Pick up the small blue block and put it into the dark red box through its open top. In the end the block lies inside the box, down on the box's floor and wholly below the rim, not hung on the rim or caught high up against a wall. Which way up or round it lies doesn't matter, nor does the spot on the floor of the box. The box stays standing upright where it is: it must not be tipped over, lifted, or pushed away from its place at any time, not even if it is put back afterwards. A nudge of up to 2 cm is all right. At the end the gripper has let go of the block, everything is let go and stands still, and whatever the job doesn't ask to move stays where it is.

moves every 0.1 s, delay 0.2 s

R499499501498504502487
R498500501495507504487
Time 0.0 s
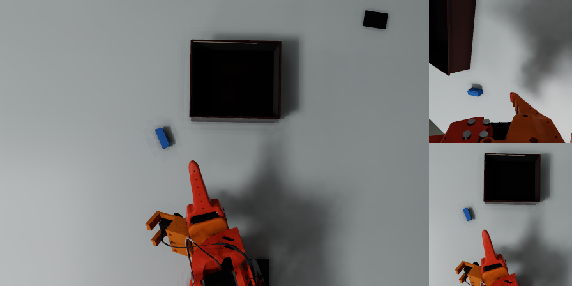C588 R494641241485585550519552417115

R496499502493511506478
R495499502492513507485
R495499502491513507477
R494499503491514507484
R494499503491514507477
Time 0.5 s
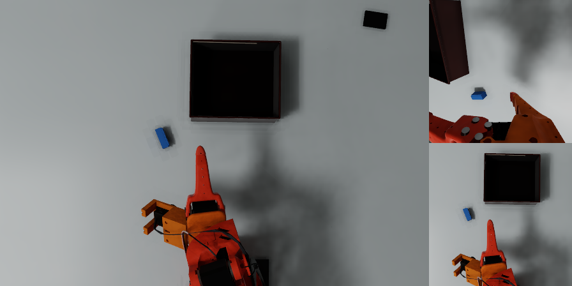C588 R493640242485589544495543410087

R494500502492514506485
R494500502492514506478
R494500502492514505485
R494500502492514505477
R494500502492514504485
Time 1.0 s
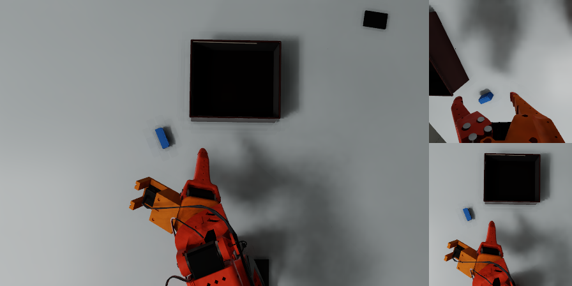C588 R490639244486592535465529411053

R494501502492515504491
R494502502492515504500
R493502502492515503500
R493501502493515503500
R493502502493515503500
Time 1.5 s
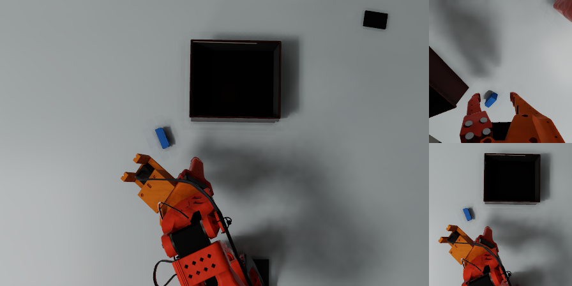C588 R487640246487596527439514422039

R494503502493516502500
R496502500495509501500
R496502500496508501500
R494502501495513501500
R496502500496509501500
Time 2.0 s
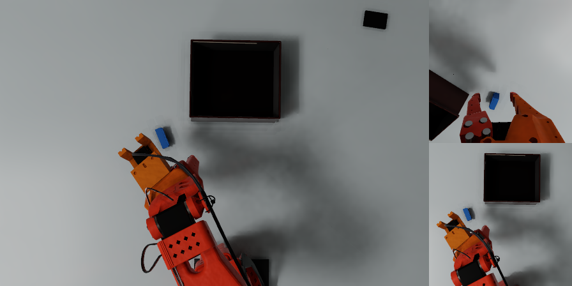C588 R485641247489597521423505437039

R498501499498503500500
hold
hold
hold
hold
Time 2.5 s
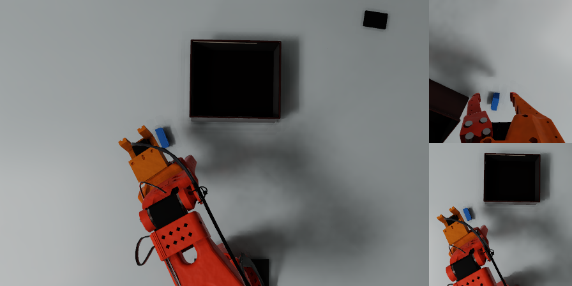C588 R483641248490598519417502445039

hold
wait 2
R497501508499503500500
R494501516499507501500
R493505523498510501500
R492507528499512501500
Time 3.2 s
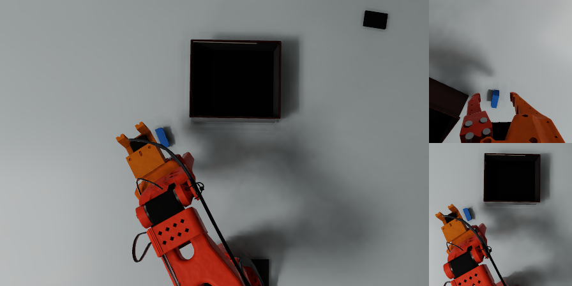C588 R482641250490598519415501447039

R495512521498509501500
R499515514498507500500
R502516507499505500500
R503515503
R504514500499502499494
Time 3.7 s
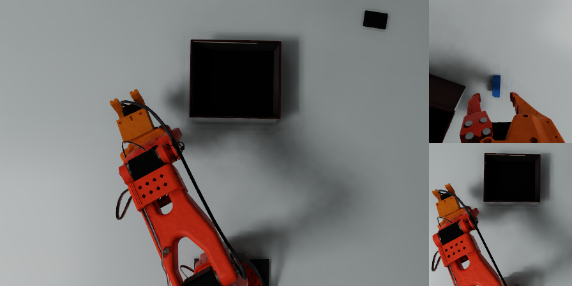C588 R477645260490598519409499458039

R505514499498502499494
R505510499498501499489
R505507499498502499492
R504505499499502499468
R504504499499501499471
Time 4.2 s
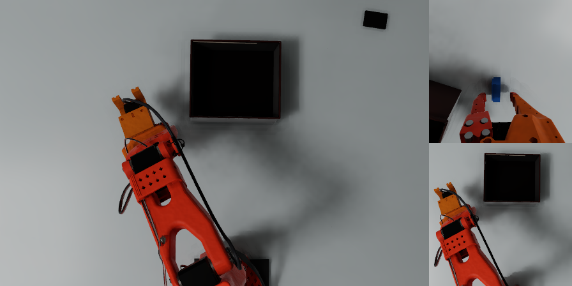C588 R477650261489597520409498459028

R505503499499501499483
R505502499499502499489
R504502499499502500489
R504502499499501499489
R504495500
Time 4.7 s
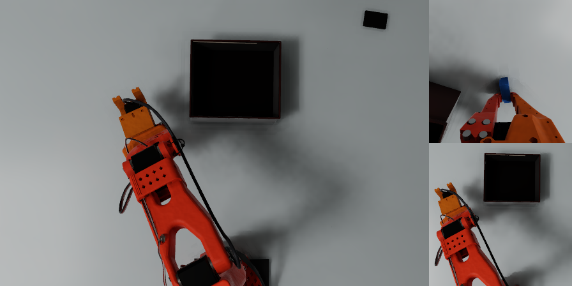C588 R477650261489597521409498459011

R504489500499502500490
R505478504501504500490
R507470507501504501490
R510467512503507501490
R513470513503508501490
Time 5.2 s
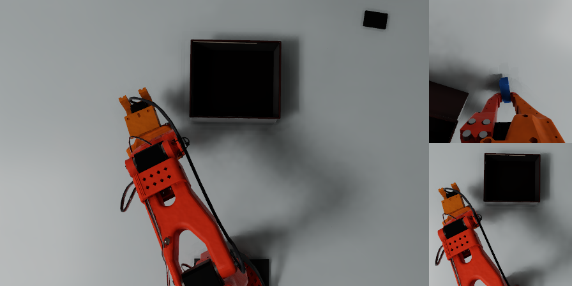C588 R480646260492598516407499462011

R508482509502505501490
R502492504
R500497501
R500497501
R500497501
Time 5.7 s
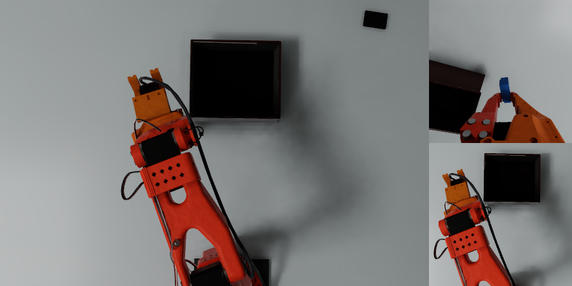C588 R483637264493598519405499470011

R500497501
hold
hold
hold
hold
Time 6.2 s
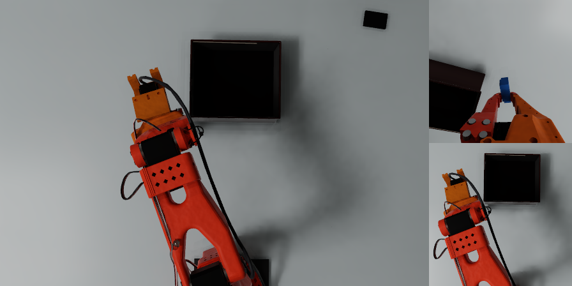C588 R483637264493598519405499470011

R506496508502504501490
R512492515504507501490
R519490520505511501490
R524491522505514501490
R518495516503510501490
R520502515503509500490
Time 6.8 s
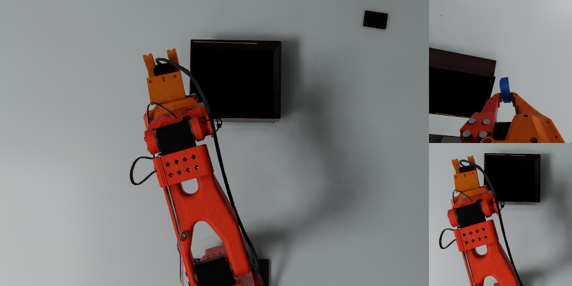C588 R490632272493595529401498484011

R526506518505512501490
R522505515504510501490
R516515510502507500490
R512524509502505500490
R512525505501505500490
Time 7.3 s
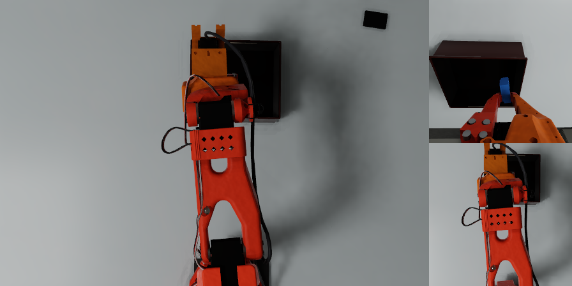C588 R500633279497593535400498499011

R509519502500504500490
R505515501
R502516500
R501516499
R501513499
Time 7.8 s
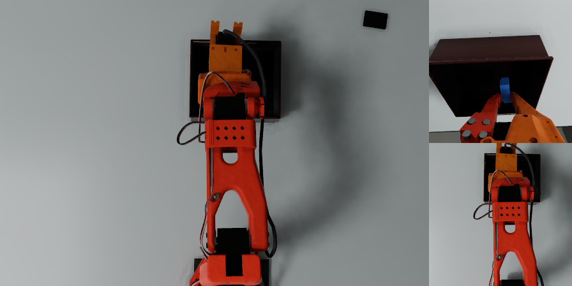C588 R504641282499592540400497505011

R501511499
R500510498
R500510498
R501511499
R501509499
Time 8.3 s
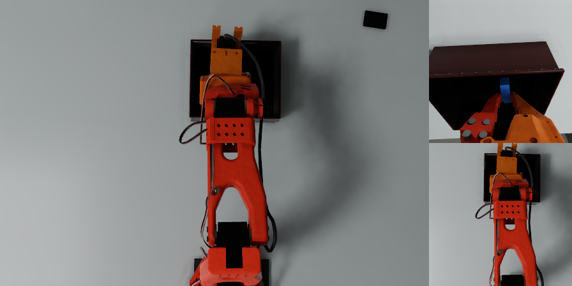C588 R504646283500592539400497505011

R500506498
R500503498
R500503499
R500503499
R499503499
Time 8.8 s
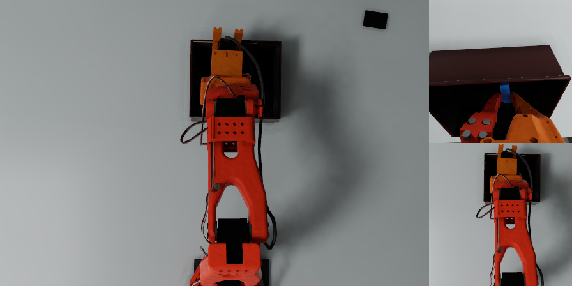C588 R505648282500592539400497506011

R500502499
hold
hold
R500500499500501500515
R500499499500500500515
R499492500500499500519
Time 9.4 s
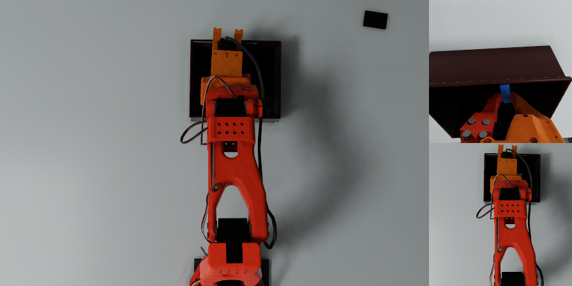C588 R505648282500592539400497506012

R498484501501500500510
R500474499502501500505
R502464500505501500500
R509462495510504500500
R516463489513507500500
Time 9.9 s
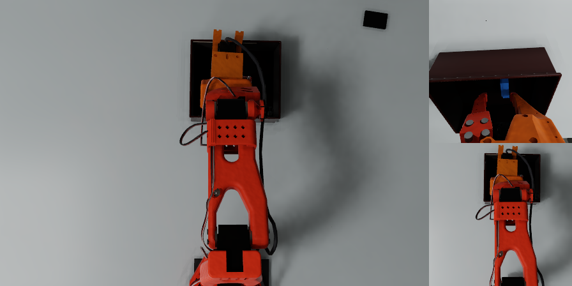C588 R505642280500593537400497506030

R518465485514508499500
R517466483515508499500
R510479490510505499500
R503491499504501499500
R500498501
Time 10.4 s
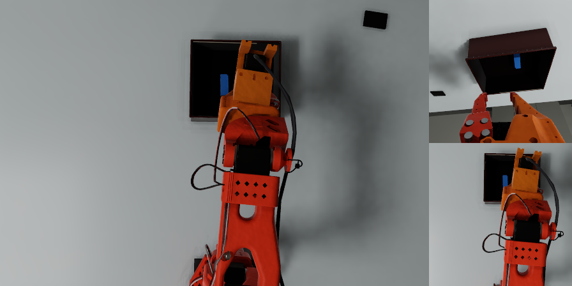C588 R512627275506584554401496516030

R500498500
hold
R500498501
R500498501
hold
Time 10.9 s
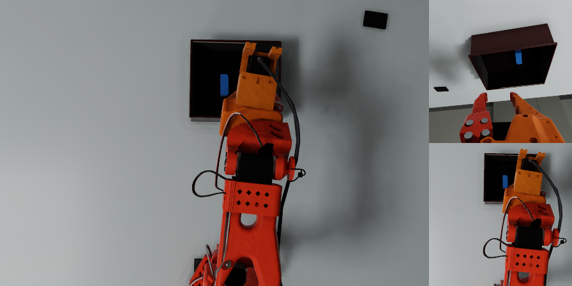C588 R512625274506583556401496516030

hold
hold
hold
hold
hold
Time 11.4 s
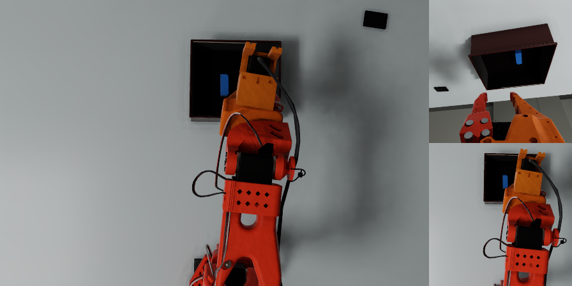C588 R512625274506583556401496516030

hold
hold
hold
hold
hold
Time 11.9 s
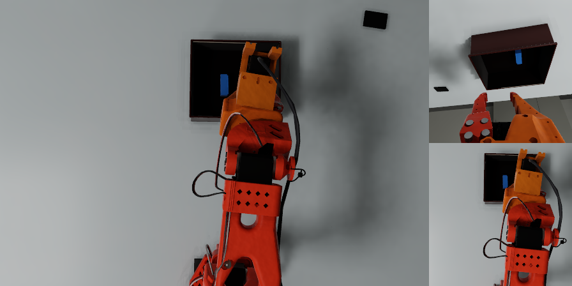C588 R512625274506583556401496516030

done
